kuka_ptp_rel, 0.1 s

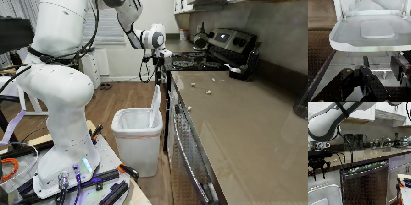R joints 23 26 0 -103 -3 130 63, 605 240 -18, 1 -3 -100, 62 78 -2, 40. Camera -27 -492 350, 55 68 -49, 78 -63 0

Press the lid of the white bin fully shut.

PTP_REL {A1 -0.70, A2 1.53, A3 0.04, A4 1.26, A5 0.24, A6 0.30, A7 -1.07}
